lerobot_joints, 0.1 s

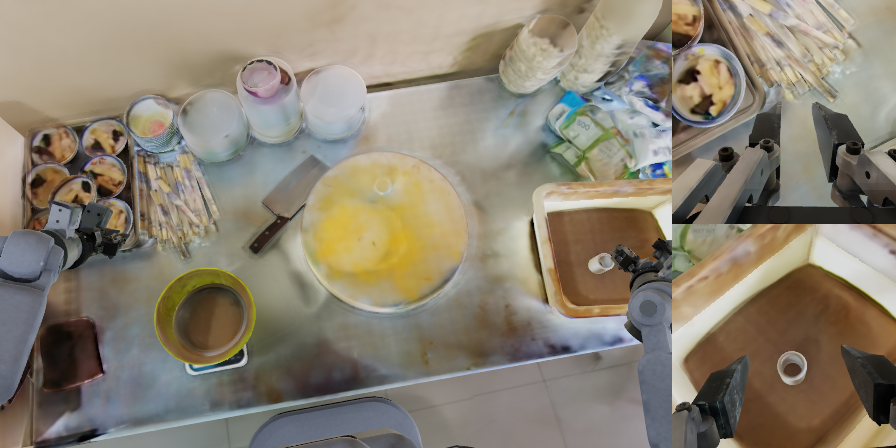R joints -155 28 128 106 127 -41 47, 335 -722 213, 46 -45 -77, -69 -72 1, 66. L joints 84 54 -32 -94 -113 29 24, 554 359 236, 42 -16 -89, -47 -88 -6, 21. Camera 151 -38 1280, 32 -5 -95, -16 -99 0
{"right_j1.pos": -155.1, "right_j2.pos": 28.3, "right_j3.pos": 127.6, "right_j4.pos": 106.0, "right_j5.pos": 126.8, "right_j6.pos": -41.3, "right_j7.pos": 47.4, "right_grip.pos": 74, "left_j1.pos": 84.4, "left_j2.pos": 53.6, "left_j3.pos": -32.3, "left_j4.pos": -93.8, "left_j5.pos": -112.9, "left_j6.pos": 29.3, "left_j7.pos": 24.0, "left_grip.pos": 24}

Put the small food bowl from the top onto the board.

{"right_j1.pos": -155.0, "right_j2.pos": 28.4, "right_j3.pos": 127.7, "right_j4.pos": 105.9, "right_j5.pos": 126.8, "right_j6.pos": -41.5, "right_j7.pos": 47.2, "right_grip.pos": 74, "left_j1.pos": 93.3, "left_j2.pos": 58.4, "left_j3.pos": -31.9, "left_j4.pos": -88.4, "left_j5.pos": -123.2, "left_j6.pos": 25.2, "left_j7.pos": 13.8, "left_grip.pos": 28}
